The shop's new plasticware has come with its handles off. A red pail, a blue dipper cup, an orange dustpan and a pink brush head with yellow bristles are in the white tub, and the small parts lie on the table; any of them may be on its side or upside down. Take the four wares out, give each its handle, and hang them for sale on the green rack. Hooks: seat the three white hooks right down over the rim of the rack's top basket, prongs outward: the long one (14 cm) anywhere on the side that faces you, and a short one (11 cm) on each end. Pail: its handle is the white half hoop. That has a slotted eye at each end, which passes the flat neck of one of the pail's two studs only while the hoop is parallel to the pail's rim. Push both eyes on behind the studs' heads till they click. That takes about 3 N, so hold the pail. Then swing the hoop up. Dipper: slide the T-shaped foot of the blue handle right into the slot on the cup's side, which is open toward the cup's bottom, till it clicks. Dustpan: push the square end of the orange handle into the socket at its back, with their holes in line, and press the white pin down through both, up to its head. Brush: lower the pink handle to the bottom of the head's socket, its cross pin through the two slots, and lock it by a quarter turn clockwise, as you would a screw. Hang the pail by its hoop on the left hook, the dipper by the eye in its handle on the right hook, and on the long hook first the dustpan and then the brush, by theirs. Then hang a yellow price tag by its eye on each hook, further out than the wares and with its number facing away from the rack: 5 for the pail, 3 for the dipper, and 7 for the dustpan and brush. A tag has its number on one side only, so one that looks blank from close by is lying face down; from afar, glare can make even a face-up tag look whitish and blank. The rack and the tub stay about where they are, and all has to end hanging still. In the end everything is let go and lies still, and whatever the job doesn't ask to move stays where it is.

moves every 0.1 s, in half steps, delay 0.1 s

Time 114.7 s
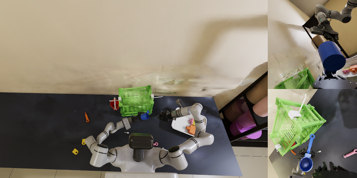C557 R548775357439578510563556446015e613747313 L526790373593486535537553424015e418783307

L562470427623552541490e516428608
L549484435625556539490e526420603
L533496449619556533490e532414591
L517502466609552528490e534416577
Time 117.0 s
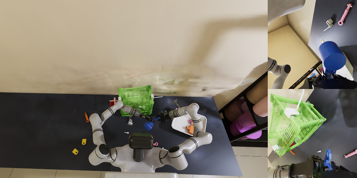C557 R544780357438578508563555445027e612749314 L540785354589535472489577563015e428752341

R492508500
R492508498
R492510498
R492510498
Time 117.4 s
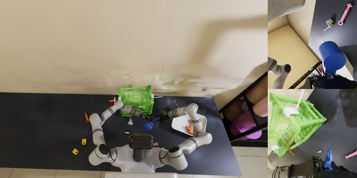C557 R543781358438578508563555445027e612749314 L540785354589535472489577563016e428752341

R492510500
R492508500
R492508498
R492508498
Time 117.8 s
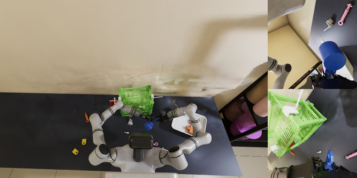C557 R542783358438578508563555445027e611751314 L540785354589535472489577563016e428752341

R494508500
R494508500
R492510500
R492508498
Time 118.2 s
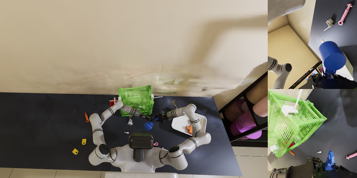C557 R541784358438578508563555445027e611751314 L540785354589535472489577563016e428752341

R496504498498502502472
R498502498498502502472
R498502498498500502483
R498502498498500500489
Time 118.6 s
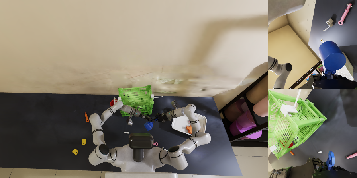C557 R541785358438578508562555444011e611752314 L540785354589535472489577563016e428752341

R498500498498500500489
R498500498500500500489
hold
hold
